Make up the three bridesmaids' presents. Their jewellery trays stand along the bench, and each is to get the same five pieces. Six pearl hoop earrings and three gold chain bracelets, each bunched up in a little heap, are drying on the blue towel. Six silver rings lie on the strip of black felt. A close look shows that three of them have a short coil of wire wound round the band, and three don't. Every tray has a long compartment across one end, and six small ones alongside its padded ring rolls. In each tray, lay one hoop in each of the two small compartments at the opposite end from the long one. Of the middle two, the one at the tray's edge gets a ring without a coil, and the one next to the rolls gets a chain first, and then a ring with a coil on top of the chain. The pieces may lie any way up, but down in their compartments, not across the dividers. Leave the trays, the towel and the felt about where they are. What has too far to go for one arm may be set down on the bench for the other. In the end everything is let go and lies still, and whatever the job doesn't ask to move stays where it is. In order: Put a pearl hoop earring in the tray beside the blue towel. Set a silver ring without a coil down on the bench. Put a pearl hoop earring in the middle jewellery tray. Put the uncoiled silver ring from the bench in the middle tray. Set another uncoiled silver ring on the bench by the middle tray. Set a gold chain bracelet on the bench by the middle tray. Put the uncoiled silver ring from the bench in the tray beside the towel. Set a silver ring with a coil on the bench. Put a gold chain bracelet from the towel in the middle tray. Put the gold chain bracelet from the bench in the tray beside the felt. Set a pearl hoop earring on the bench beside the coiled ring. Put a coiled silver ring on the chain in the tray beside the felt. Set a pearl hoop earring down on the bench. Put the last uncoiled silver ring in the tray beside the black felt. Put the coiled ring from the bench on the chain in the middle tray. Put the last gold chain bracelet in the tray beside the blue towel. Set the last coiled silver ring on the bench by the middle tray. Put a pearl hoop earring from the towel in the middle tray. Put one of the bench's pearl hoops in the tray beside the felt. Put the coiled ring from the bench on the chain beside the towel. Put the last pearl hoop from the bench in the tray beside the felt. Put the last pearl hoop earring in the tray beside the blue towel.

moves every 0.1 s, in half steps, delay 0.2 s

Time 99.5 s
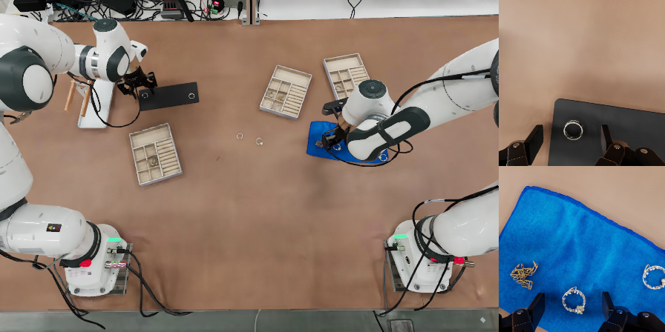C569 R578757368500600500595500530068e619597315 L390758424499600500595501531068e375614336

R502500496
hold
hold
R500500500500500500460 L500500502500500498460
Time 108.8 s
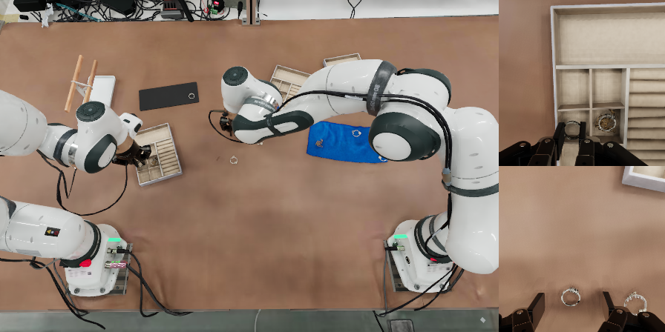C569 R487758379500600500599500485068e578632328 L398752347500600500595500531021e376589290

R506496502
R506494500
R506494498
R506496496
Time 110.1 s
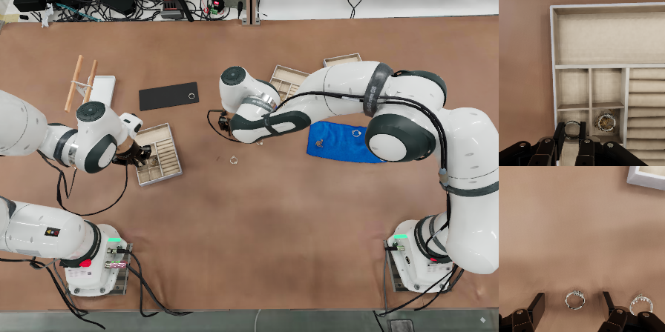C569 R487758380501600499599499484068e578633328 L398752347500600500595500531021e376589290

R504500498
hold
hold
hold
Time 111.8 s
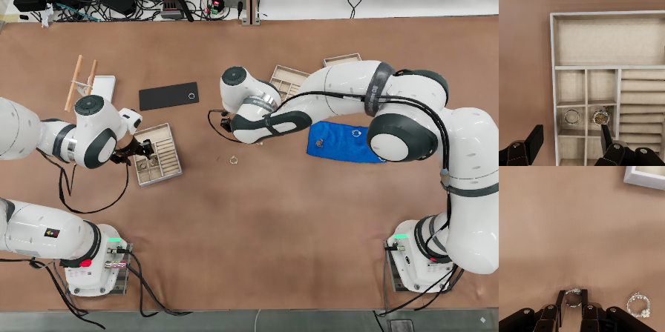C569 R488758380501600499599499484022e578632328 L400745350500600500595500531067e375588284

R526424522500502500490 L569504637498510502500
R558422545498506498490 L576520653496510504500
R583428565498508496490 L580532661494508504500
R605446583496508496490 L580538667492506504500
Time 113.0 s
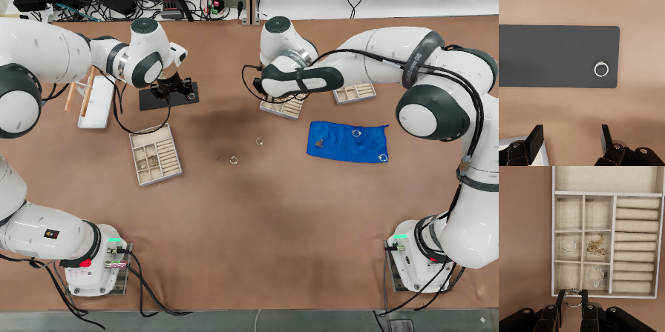C569 R520743414500600501594500467022e594623334 L433741410502600501598498519067e385605324

R538518538498500498490 L517582580500500506500
R514528520 L501576556500500506500
R498538510 L490568538500498508500
R490540506 L484558528502498508500
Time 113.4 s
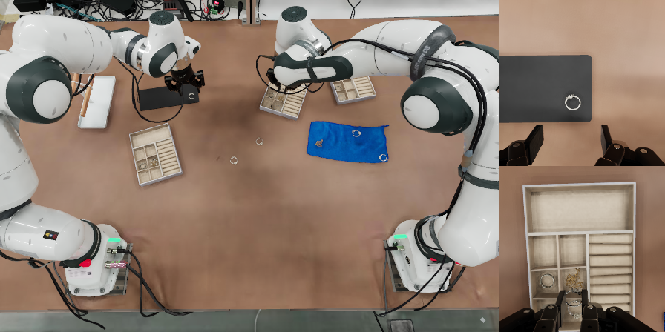C569 R529744421501600501593500463022e597623337 L440749420503600500598497517067e388615335

R488538508 L482550524502498508500
R488530512 L484542522504498506500
R488524512 L484538524504498506500
R488514514 L484534524504498506500
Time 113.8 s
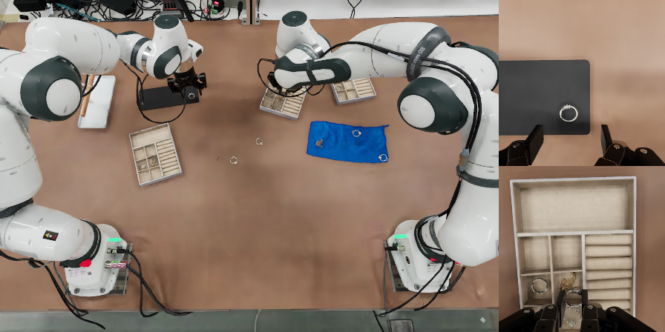C569 R530749420501600500593499463022e596625338 L440754420502600499599498517067e389618338

R488510514 L484532524504498506500
R488506514 L486532524504498506500
R488506514 L486530522504498506500
R488506514 L486530522504498504500
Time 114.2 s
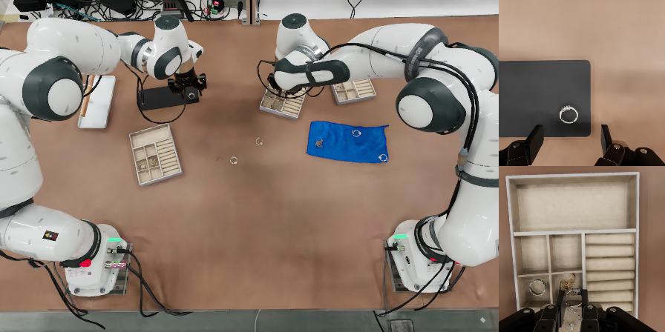C569 R530750420501600499593499463022e596626338 L440754421502600499599498516067e389619338

R488506514 L488528520
R490506512 L494520514
R492508508 L496510508
R494506504
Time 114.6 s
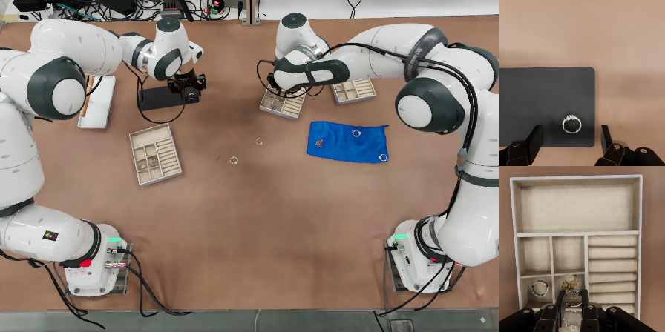C569 R529750421500600500593500464022e596627339 L438758423500600500599500517067e390621340

L500494500
L498492498
R504496498 L498492496
R506494496 L498494494
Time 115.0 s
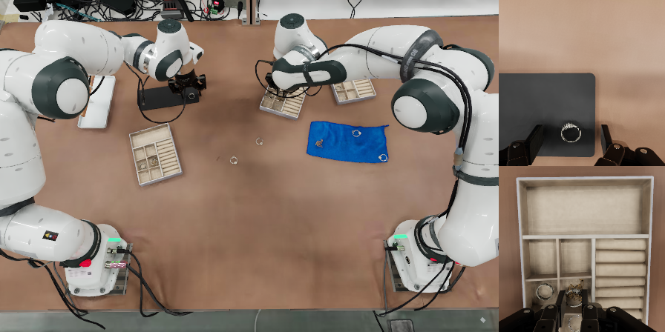C569 R528752422500600500594500465022e595628340 L438759424500600501598500517067e390623341

R506496496 L498494494
R504496496 L498494494
R504496496 L498494494
R502496496 L498494494
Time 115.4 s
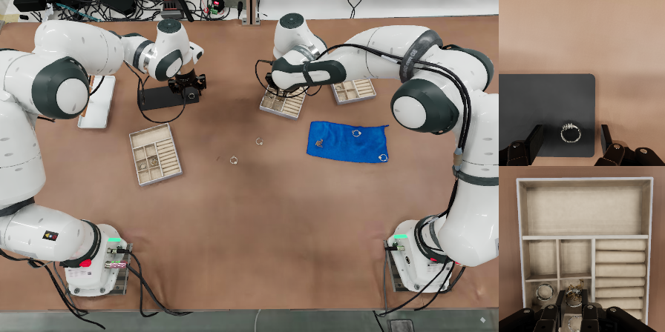C569 R528752422501600500594499465022e595628340 L438759424500600501598500517067e390622341

R502496496 L500496494
R502496498 L498496492
R502496498 L498498492
R502496498 L496500492
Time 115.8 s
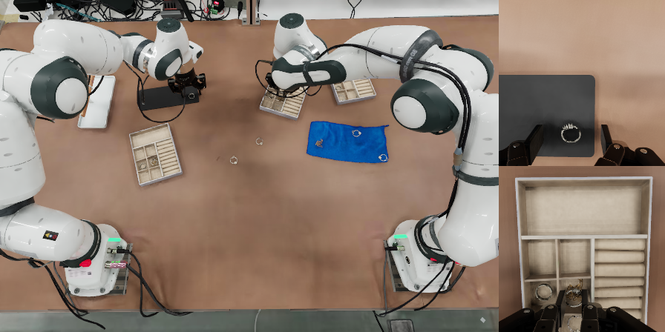C569 R528752422501600500594499465022e595628340 L438758424500600501598500518068e390622340

R502496498 L496500492
R502498498 L498500494
hold
hold
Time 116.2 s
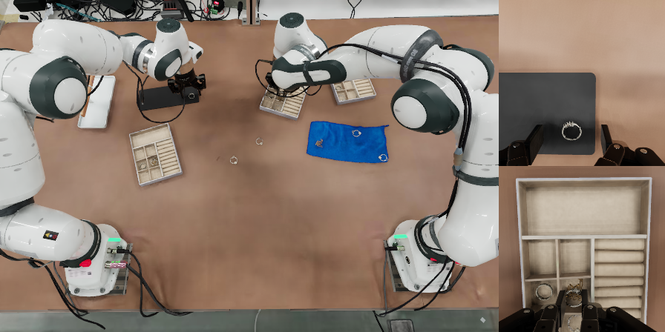C569 R528751422501600500594499465022e595628340 L438758423500600500598500518068e389622340

R502502496
R502500496
R502500496500500500540
R502500498500500500540
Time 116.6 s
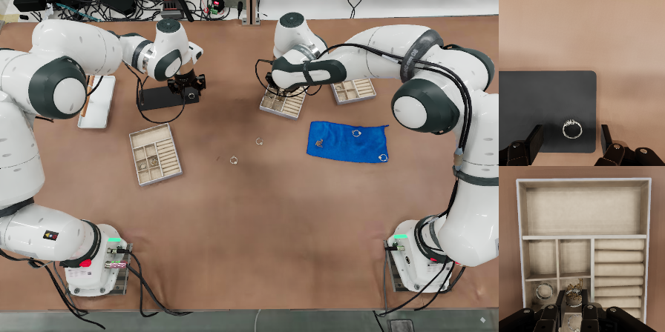C569 R528751422501600500594499465022e595628339 L438758423500600500598500517068e389622340

R502500498500500500540
R500498500500500502538
R500480500500500502525
R500460502500500502513
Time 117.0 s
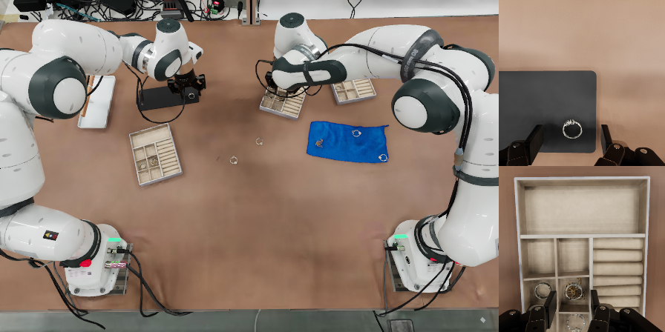C569 R528751421501600499594499465055e595627339 L438758423500600500598500517068e389622340

R512450482500498500500
R526448462500494500500
R557464419498488500500
R579480383498482500500
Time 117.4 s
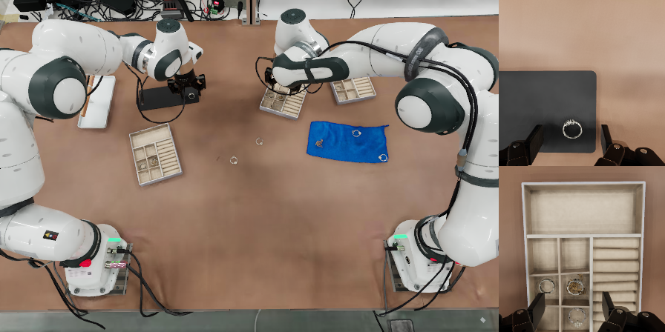C569 R529745421500600500594500466068e597623337 L438758423500600500598500517068e389622340

R597490357500476502500
R606494341502474502500
R608502333502474504500
R608508333502472504500
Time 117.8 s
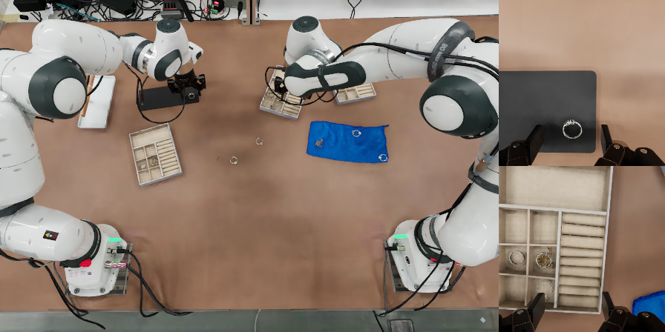C569 R541744404502600499597498476068e603611328 L438758423500600500598500517068e389622340

R600518345502474504500
R589526359502476504500
R563530395504480504500
R541532424504484504500
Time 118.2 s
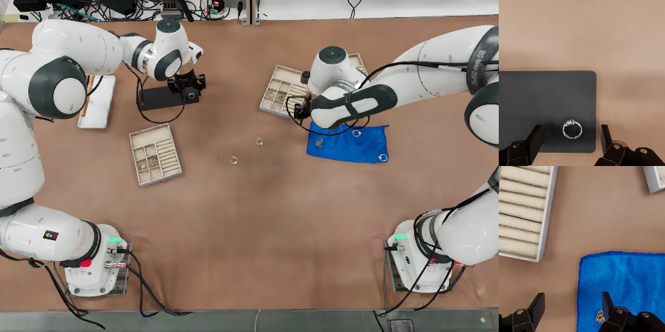C569 R557748380502600498599497489068e610600317 L438758423500600500598500517068e389622340

R516530464504490504500
R498528492504492504500
R488524510504494504500
R484524518506494504500
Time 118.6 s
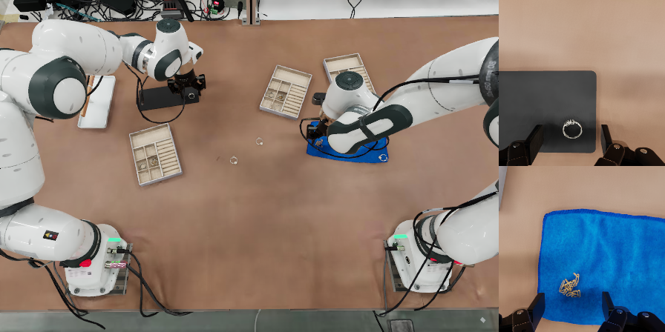C569 R565753368502600497600498493068e613597313 L438758423500600500598500517068e389622340

R482526520504494504500
R484526520504494502500
R486522520504496502500
R484516522504496502500
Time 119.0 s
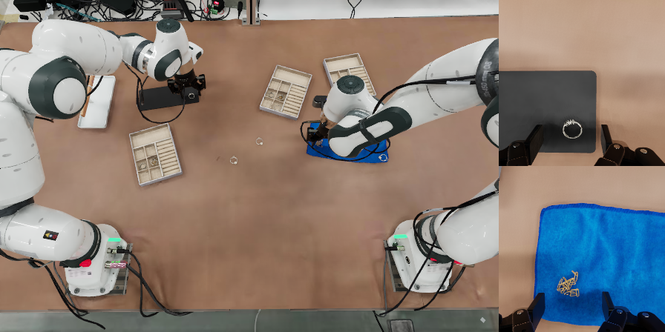C569 R564755368501600497600499493068e612598314 L438758423500600500598500517068e389622340

R484512524506496502500
R484510524506494502500
R484508524506494502500
R486508518
